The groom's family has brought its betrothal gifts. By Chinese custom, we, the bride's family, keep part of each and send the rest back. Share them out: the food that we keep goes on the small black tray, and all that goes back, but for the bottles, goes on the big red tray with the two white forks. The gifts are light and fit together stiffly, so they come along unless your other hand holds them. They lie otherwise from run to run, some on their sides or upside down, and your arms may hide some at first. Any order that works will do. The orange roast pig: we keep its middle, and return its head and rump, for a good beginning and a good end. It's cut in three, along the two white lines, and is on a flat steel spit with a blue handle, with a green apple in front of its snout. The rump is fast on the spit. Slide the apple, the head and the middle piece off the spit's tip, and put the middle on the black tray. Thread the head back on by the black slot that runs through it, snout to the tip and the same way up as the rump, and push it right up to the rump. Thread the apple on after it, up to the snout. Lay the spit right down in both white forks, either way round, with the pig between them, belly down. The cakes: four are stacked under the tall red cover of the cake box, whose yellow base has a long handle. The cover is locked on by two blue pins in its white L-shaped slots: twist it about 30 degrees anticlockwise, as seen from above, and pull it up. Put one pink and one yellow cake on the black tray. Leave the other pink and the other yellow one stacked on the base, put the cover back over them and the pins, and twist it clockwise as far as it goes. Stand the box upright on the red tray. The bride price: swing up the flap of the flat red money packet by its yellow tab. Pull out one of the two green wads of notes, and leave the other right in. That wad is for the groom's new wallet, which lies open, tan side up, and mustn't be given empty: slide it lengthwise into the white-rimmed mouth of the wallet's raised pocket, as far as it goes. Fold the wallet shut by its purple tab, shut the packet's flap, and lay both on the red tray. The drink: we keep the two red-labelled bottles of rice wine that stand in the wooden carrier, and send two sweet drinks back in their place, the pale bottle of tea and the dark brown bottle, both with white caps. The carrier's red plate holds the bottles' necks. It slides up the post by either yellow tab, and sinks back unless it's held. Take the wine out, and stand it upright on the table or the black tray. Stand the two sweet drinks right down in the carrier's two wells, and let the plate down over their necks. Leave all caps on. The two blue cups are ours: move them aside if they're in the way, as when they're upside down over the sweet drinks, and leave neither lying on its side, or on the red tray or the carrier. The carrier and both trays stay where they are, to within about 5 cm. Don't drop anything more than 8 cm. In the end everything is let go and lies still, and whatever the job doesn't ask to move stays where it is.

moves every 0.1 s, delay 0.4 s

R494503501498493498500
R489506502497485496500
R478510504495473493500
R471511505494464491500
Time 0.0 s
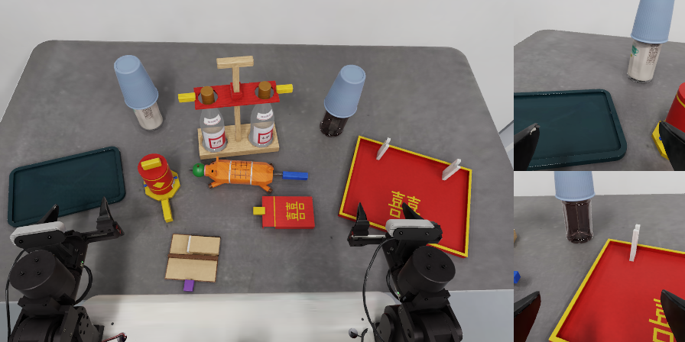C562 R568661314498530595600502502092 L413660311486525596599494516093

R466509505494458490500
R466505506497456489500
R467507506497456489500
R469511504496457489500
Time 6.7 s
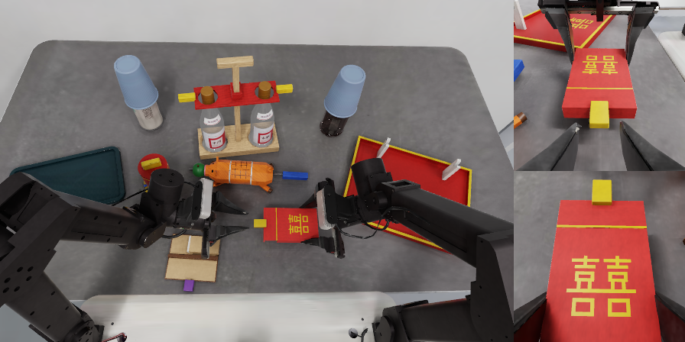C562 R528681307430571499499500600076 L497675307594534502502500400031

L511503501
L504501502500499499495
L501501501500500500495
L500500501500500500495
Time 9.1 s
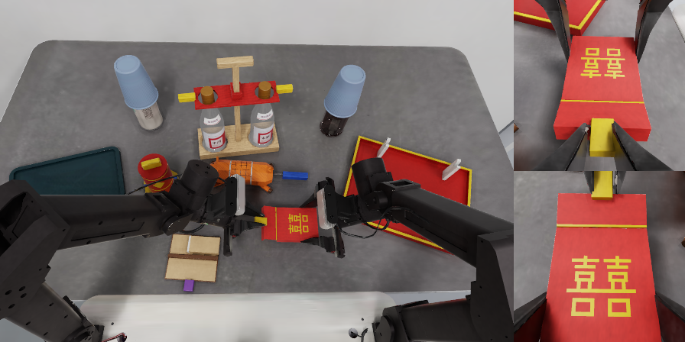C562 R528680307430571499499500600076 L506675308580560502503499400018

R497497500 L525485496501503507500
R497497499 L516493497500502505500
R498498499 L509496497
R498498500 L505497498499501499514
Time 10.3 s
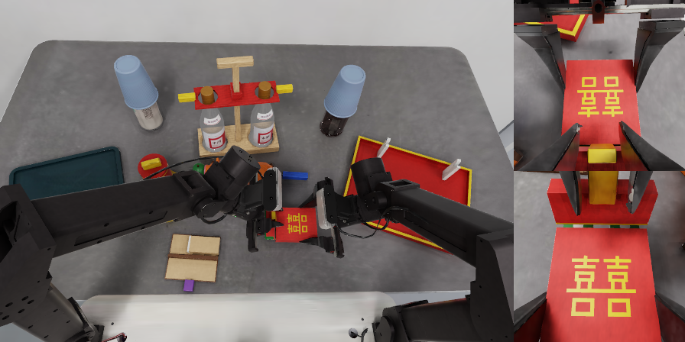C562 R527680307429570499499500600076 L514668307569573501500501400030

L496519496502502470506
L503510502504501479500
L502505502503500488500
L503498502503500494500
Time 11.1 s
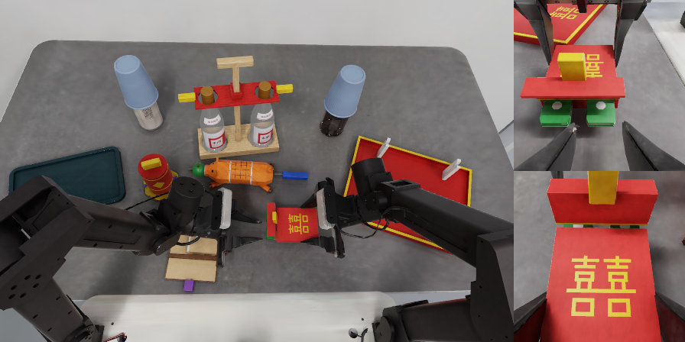C562 R527680307430571499499500600076 L504677302592540501500501400035

hold
hold
hold
hold
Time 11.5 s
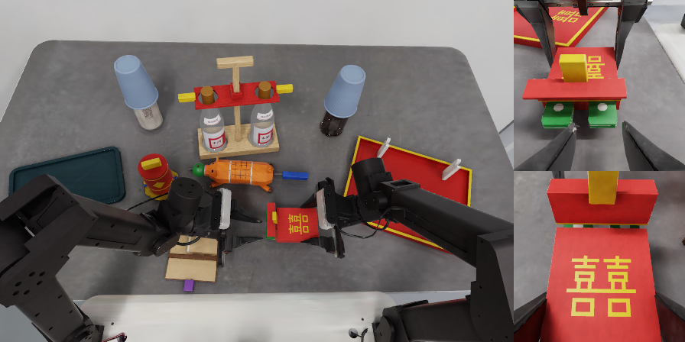C562 R527680307430571499499500600076 L504677302592539501500501400035

L506503500
L513505500
L517506500
L518505503
L513504503
L509502503
L505501503500499500464
L503500503500499500464
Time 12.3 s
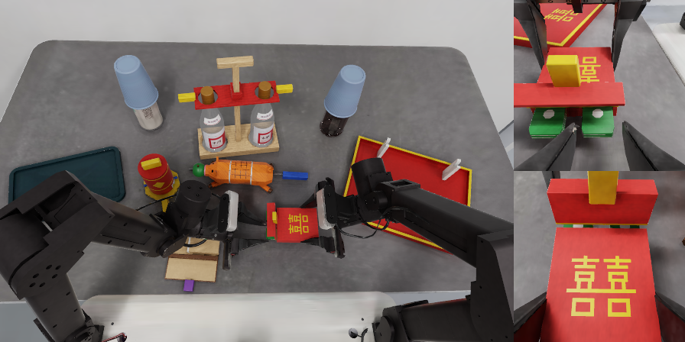C562 R527680307430571499499500600076 L509680302592539499499501400035

L501500501500499500475
L501500501501499500475
L501500501501499500475
L495500502
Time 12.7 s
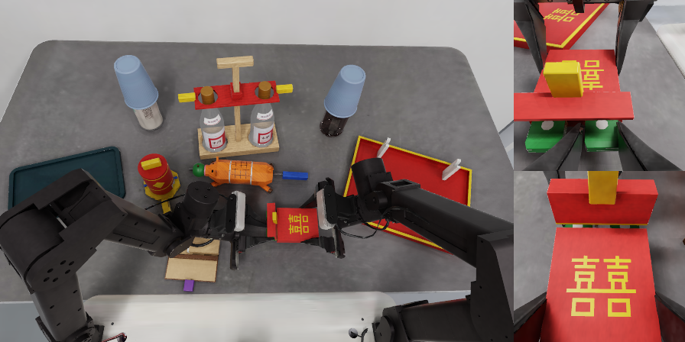C562 R528681307430572499499500600076 L511680302592539500499500400026

L488500502
L475501502
L465502501
L460503501
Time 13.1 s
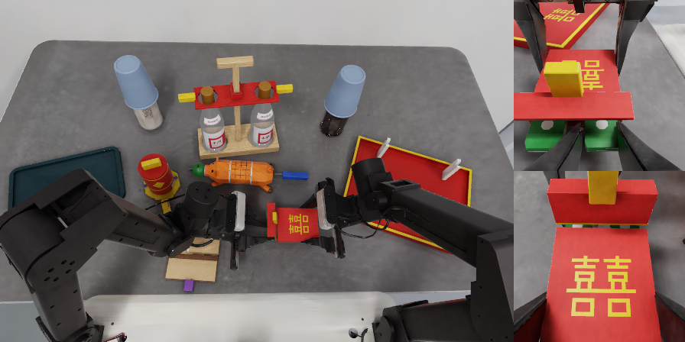C562 R528680307430572499499500600076 L511680302592539500500501400026

R501502500 L460503501501501502490
R502502500 L462490496501500511490
L463477490500500520490
L476457487500501533490
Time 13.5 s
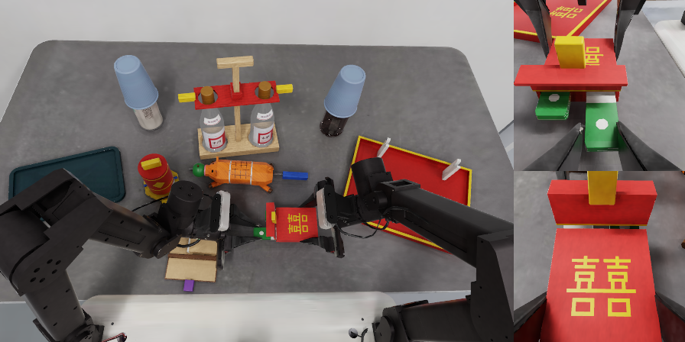C562 R527680307429571499499500600076 L500680302592538500500501400026

L485448486498500544490
L499442490498499545490
L507445496497498541490
L517466506496497528490
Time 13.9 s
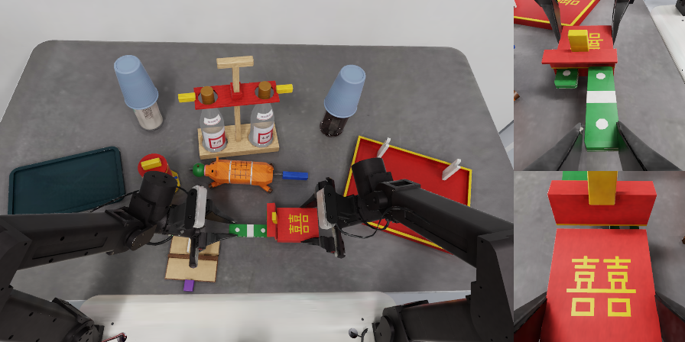C562 R528680307430572499499500600076 L489670302583556502501503400026

L523481513497498515490
L519498512497498506490
L514505509
L506516504
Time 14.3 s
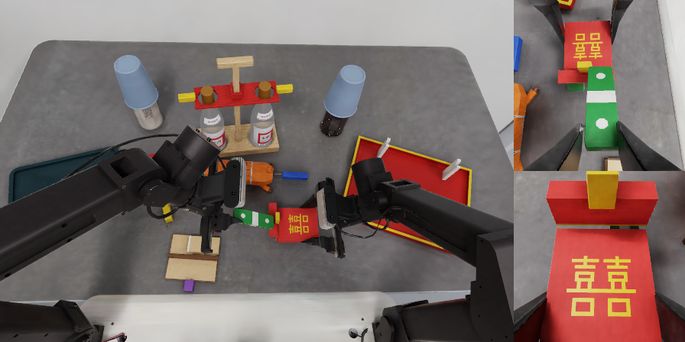C562 R528680307430571499499500600076 L496647303550587503498504400026

L504522503
L492517501
L483510502
R498499500 L477507502
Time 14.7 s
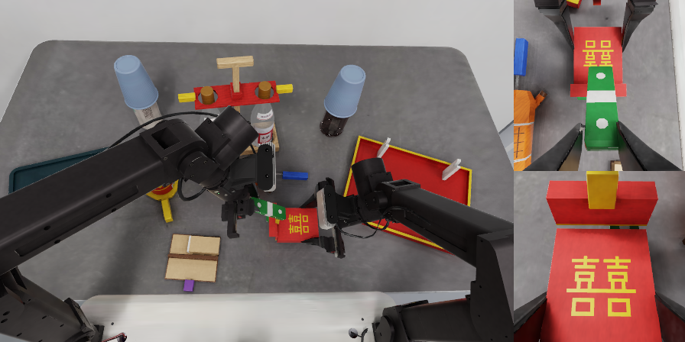C562 R528680307430571499499500600076 L502649307545589501500501400026

R498498499 L476509501
R498498499 L480513500
L483515500
L489518500
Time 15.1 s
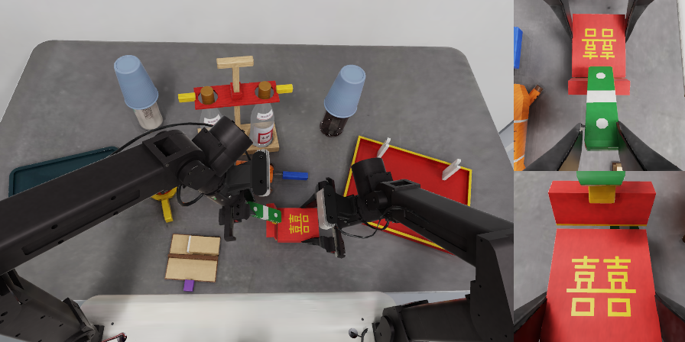C562 R528681308431572500499500600076 L497655307545589501501501400026

L492520500
L496512500
L498503500
L493490500
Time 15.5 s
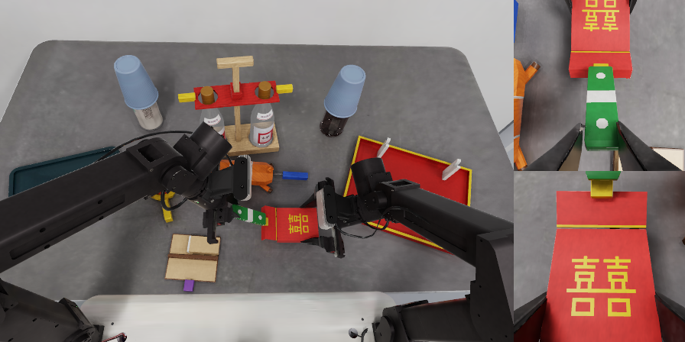C562 R528681307430572499499500600076 L491662307545589501501501400026

L486480499
L488483499
R502502500 L495491498
R502502501 L499498497
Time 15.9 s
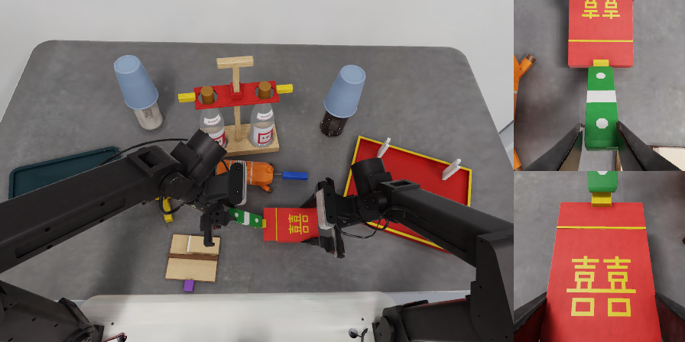C562 R527680307430572499499500600076 L489664308545589501501501400026

R502502501 L500497498
R502502501 L500497498
R502502501 L500497498
L501498498
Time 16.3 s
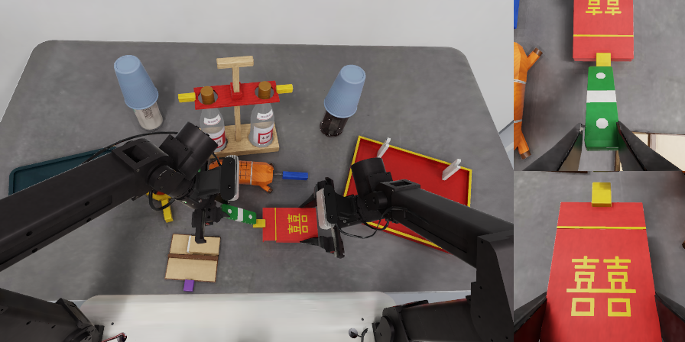C562 R527680307429571499499500600076 L486660308545589502501502400026

L501498499
hold
hold
hold
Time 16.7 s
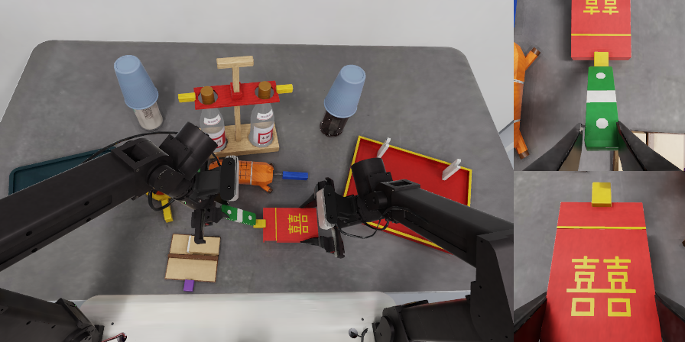C562 R527680307430571499499500600076 L486660307545589501501501400026

hold
hold
R502492501500503501490 L489504494500501496490
R505484501500507501490 L478508489500501492490
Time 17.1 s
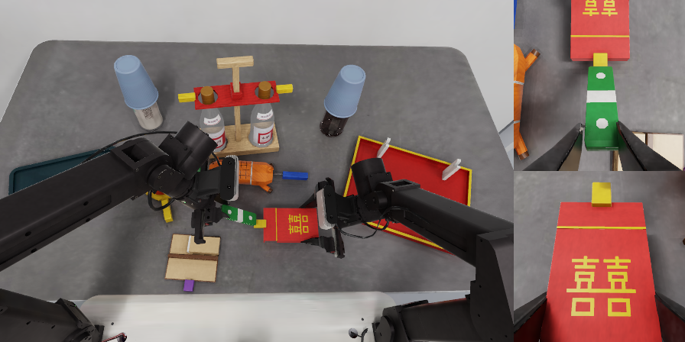C562 R527681307430571499499500600076 L486660307545589501500501400026

R515479506500523501490 L461515482499502485490
R524480509499536501490 L451519479499503480490
R531485513499544502490 L444523480500504476490
R533487515499546503490 L444523482501505475490
R536492517500547503490 L444526487501506475490
R537494518500547502490 L444527490501507475490
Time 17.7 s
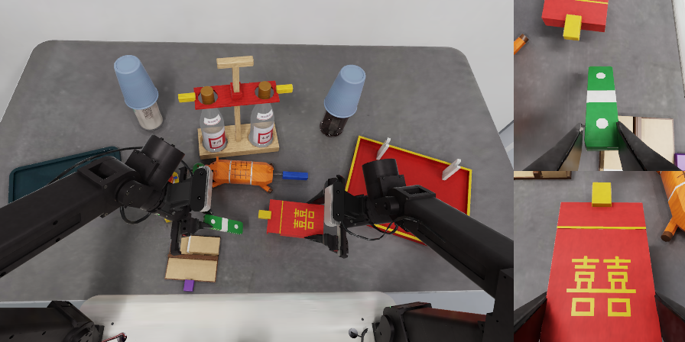C562 R533674309432571517522499597076 L472665301559581499501498400026

R538499518501547502490 L452526496502507478490
R538501518502547503490 L462522501503506482490
R539505517503547503490 L476514504503504489490
R539506518504548502490 L486509502501503495490
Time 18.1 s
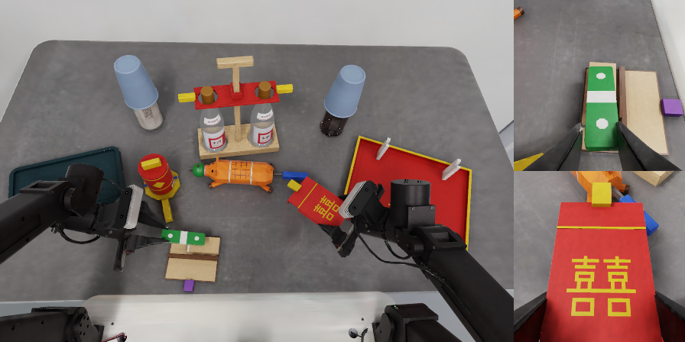C562 R545671314451571551571499570076 L449675298581559497499496400026

R537509517504548502490 L496503498499502498490
R537510517505548502490 L500501493496502499490
R533511514505539502490 L501500491495501499490
R528509513506529502490 L501500491495501499490
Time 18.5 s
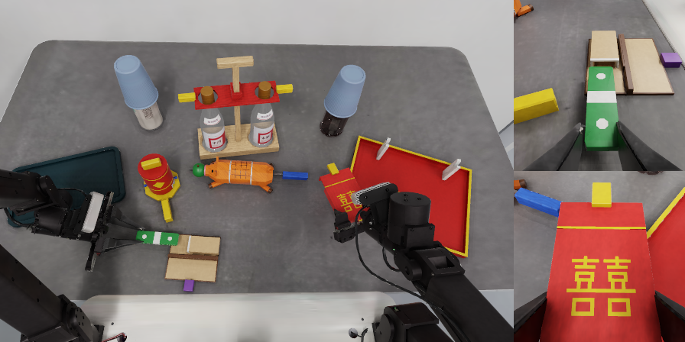C562 R558675318485571569598500522076 L438682301589546497495503400026

R519505510506516501490 L501500492495501499490
R514501508506508500490 L501500492495501499490
R508498506505504500490 L501500494496501500490
R504496504504502499490 L501500496
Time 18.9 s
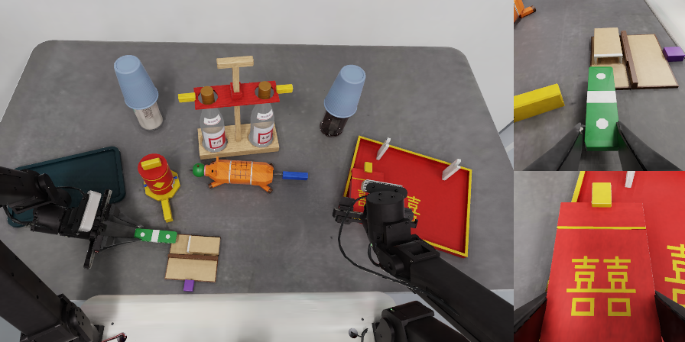C562 R569681323517571568597500475076 L437683302589546497495504400026

R502496503503501499490 L501500497
R502496502
R502496502
R502496502
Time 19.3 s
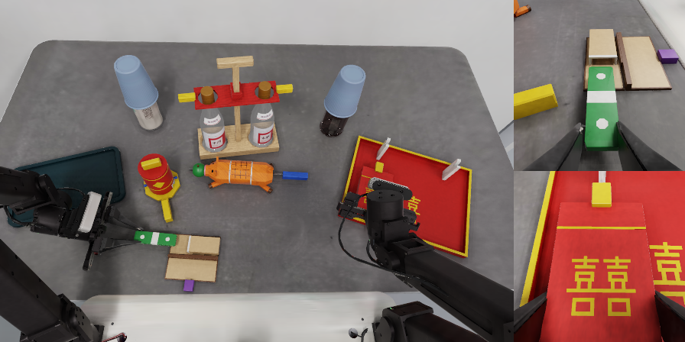C562 R572683324521569569595501470076 L438683300589545495494501400025

R502497502
R502498501
hold
hold
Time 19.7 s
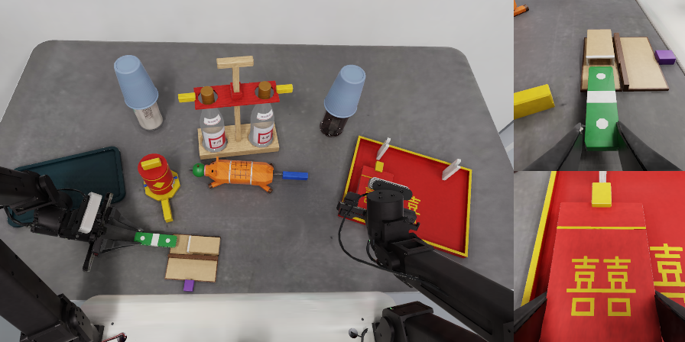C562 R572682324521569570595501469076 L438683299589545494493500400026

hold
R500506500
R500513501
R500513501
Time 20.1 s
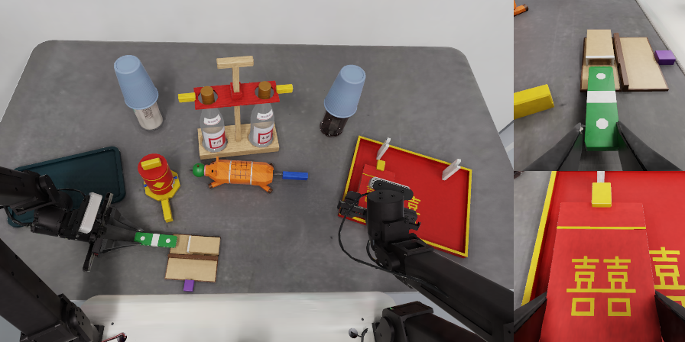C562 R572682325522568570595501469076 L438683299589545494493500400025

R500508502
R500502502
hold
R500501500500500501514
R500501500500500501513
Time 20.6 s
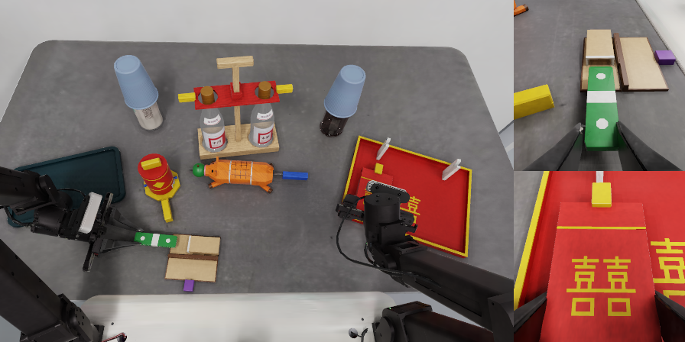C562 R572686325522568570595501469076 L438683299589545494493500400025

R500501499500500501512
R499501498
R495491488
R491481477
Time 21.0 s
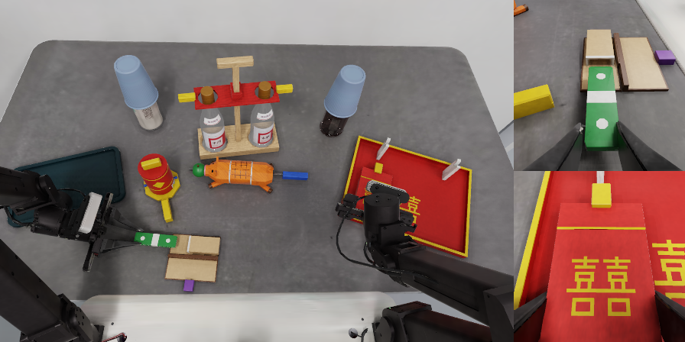C562 R572686325522567571595501468086 L438683299589545494493500400025

R471483474497486498495
R454490474494472496495
R439494478494461496491
R433495480495457496493
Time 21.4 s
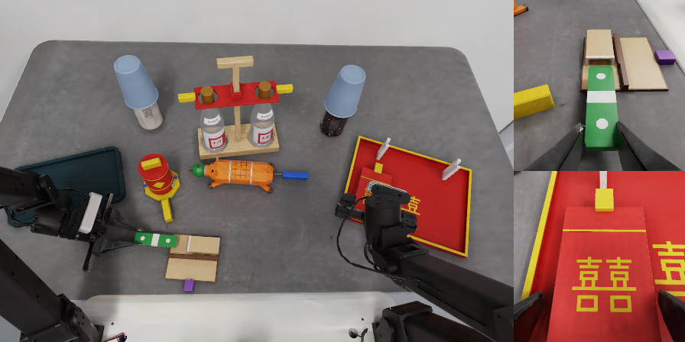C562 R570681322520565573595504470088 L438683299589545494493500400025

R430495482496455497490
R429495483497455497493
R428496483498455497493
R427496483499454498500
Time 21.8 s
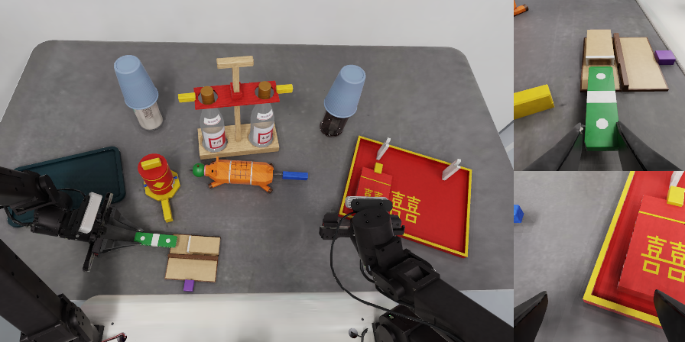C562 R549678314491569571599499513078 L438683299589545494493500400025

R427496484499454499500
R427498483499454499500
R428501482499454499500
R429503481499454499500
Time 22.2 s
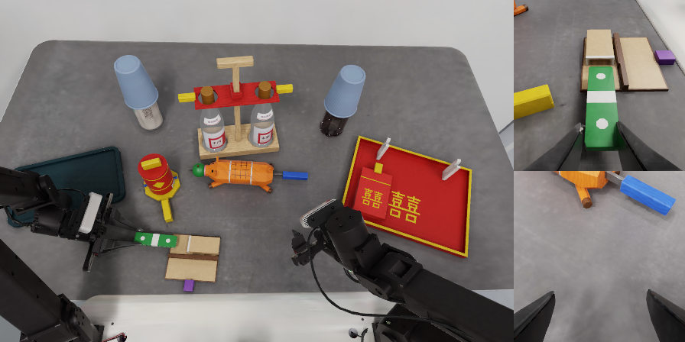C562 R524678307458574553577497564069 L438683299589545494493500400025

R438505482499463500500
R446506483499472500500
R464506487499485500500
R476504491499494501500
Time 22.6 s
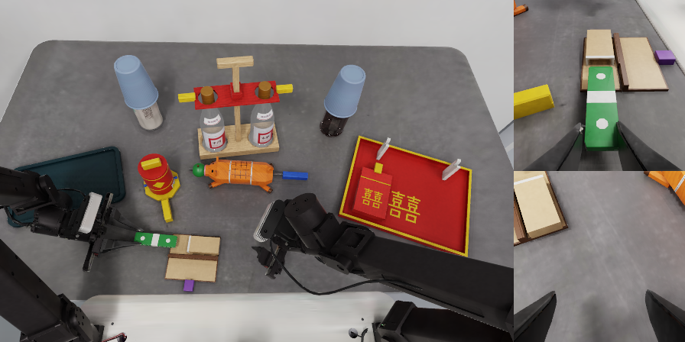C562 R497679301439577520530499595069 L438683299589545494493500400025

R488502495
R494499499
R497498500
R498499500
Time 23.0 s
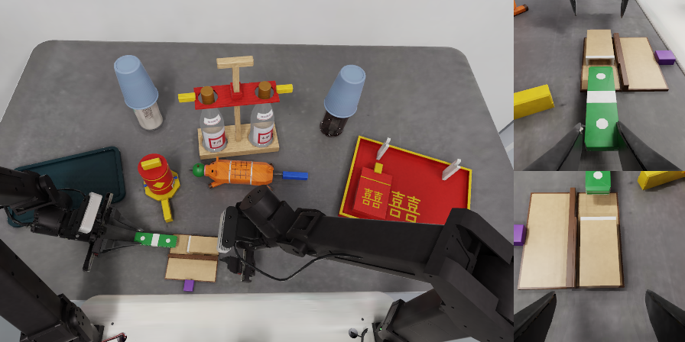C562 R483682296436577504506500600069 L438683299589545494493500400025

R498499500
R498499500
R498499500
hold
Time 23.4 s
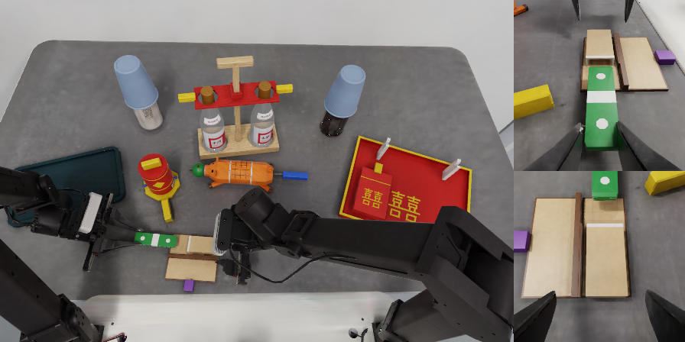C562 R482682295436577504506500600069 L438683299589545494493500400025

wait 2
R495505499
R490511500
R488514500
R487514502
R490510503
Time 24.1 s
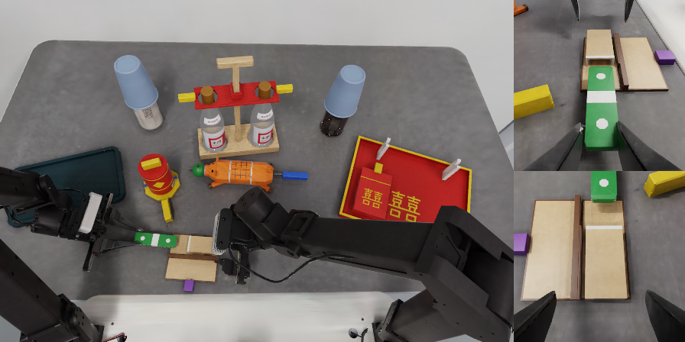C562 R481682295436577504506500600069 L438683299589545494493500400025

R494506503
R498502502501500500460
R499501501501500500460
R500501501501500500460
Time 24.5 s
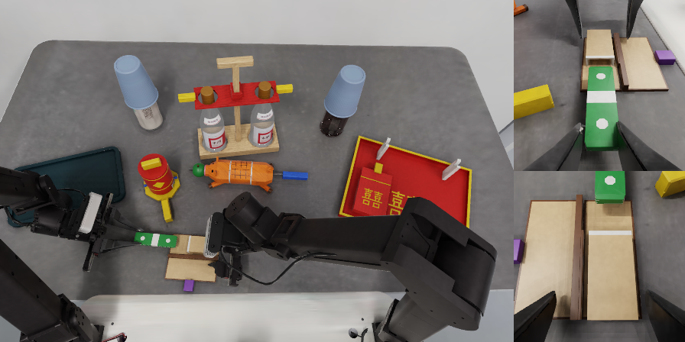C562 R476688295436577503506501600069 L438683299589545494493500400025

R500501501501500500460
R501501501501500499460
R501501501501500499460
hold
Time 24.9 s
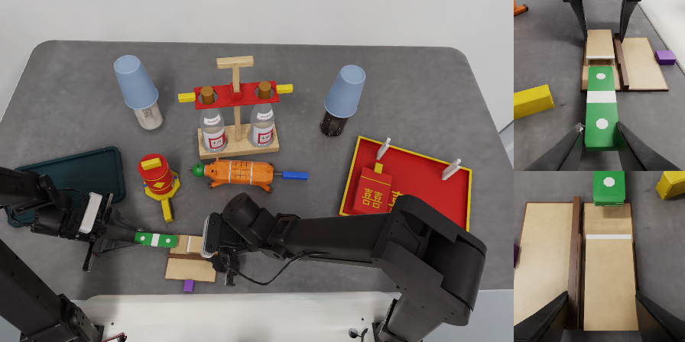C562 R475688295435576503506501600049 L438683299589545494493500400025

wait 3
L506505500
L512510499501500499490
L513510501
L512508503501498498490
L507504504
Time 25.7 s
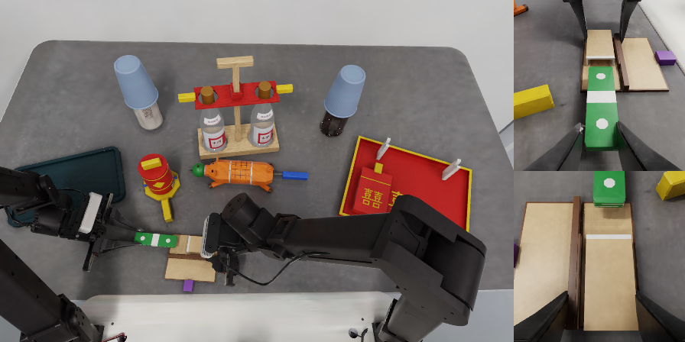C562 R475688295435576503506501600049 L439683299589546493493499400025

L503502503
R501503500 L504502502
R500505500 L508502502501499498490
R500506500 L511502501
